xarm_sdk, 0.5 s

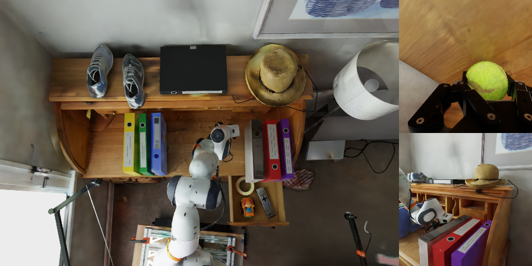R 709 -179 197, 37 -24 -90, 55 84 0, 57. Camera 261 -41 1794, 24 3 -97, 10 -99 0
arm.set_servo_cartesian([708.7, -179.0, 196.9, 179.9, 26.3, 146.9])
arm.set_gripper_position(550)

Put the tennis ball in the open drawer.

arm.set_servo_cartesian([528.0, -178.3, 248.2, 172.0, 21.6, 136.5])
arm.set_gripper_position(168)
